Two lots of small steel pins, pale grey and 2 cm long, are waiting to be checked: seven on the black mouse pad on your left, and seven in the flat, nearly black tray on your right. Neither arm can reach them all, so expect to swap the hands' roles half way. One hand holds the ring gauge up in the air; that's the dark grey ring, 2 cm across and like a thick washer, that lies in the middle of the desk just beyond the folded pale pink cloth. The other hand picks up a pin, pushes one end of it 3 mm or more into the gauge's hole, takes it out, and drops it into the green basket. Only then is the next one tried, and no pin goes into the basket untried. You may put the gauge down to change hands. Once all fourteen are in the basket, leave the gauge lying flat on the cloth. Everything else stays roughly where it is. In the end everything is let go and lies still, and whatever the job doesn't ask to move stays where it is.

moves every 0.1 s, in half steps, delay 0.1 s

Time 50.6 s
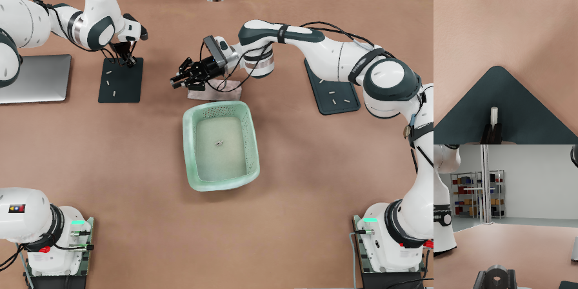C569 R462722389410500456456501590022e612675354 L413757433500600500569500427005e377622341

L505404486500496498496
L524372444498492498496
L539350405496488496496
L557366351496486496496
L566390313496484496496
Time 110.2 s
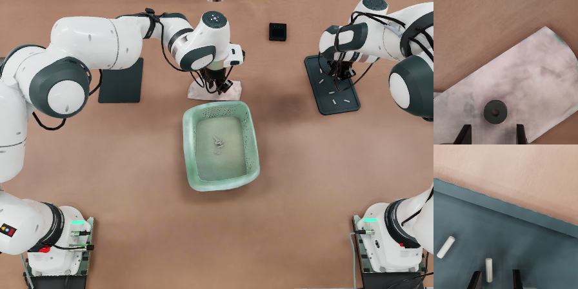C569 R614755417503600498548497412030e607614328 L499753401500600499578499437042e412634338

R491512509504504506500 L515530515
R491514509504504506500 L515526515
R488516507504504506500 L515524515
R490520505502504506500 L515520517
R492520505502502506500 L515520517
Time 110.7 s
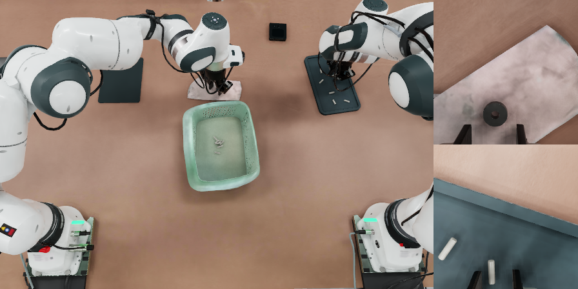C569 R614756418502600499547498412030e607614329 L499755401500600499578499437042e412635338

R492520503 L515520517
R492520503 L515518515
R492520503 L513510513
R492520503 L509502511
R492520503 L503494510
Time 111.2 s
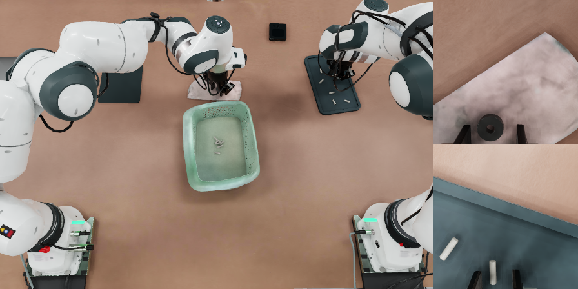C569 R614756418502600499548498412030e607614329 L501758403500600500578500437042e414638338

R492520503 L496496502
R492520503 L494494498
R492520503 L494494496
R492520503 L494494494
R492520503 L496494496
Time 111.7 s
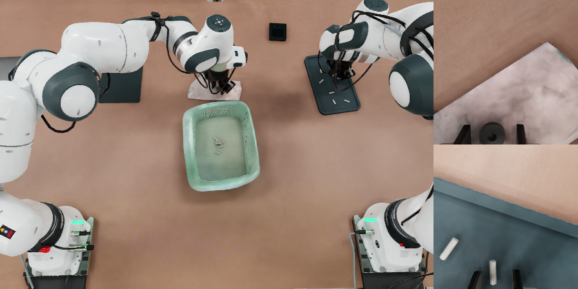C569 R614756418502600499548498412030e607614329 L502758404500600500578500437042e415639338

R492520503 L496494496
R492520503 L498494496
R492520503 L498494496
R492520503 L498494496
R492520503 L498494496
R492520503 L498494496
R492520503 L498496496
R492520503 L498496496
R492520503 L498498496
R492520503 L496500496
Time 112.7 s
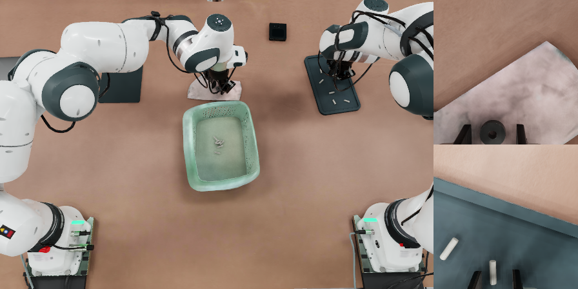C569 R614756418502600499548498412030e607614329 L501757404499600500578501437042e415639338

R492520503 L496502496
R492520503 L496502496
R492520503
R492520503
R492520503
R492520503
